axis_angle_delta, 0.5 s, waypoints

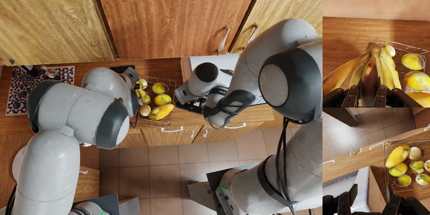R 419 -210 363, 14 1 -99, 46 88 8, 61. L 578 71 272, 38 -4 -92, -10 -100 1, 28. Camera 67 -4 1306, 34 -7 -94, -20 -98 0

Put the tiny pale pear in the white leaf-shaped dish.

right position: 2.4 4.8 -2.6; rotation: 0.97 -0.16 0.18 8.9; gripper: 6.0
left position: 0.7 8.3 0.8; rotation: 0.67 -0.52 -0.54 0.4
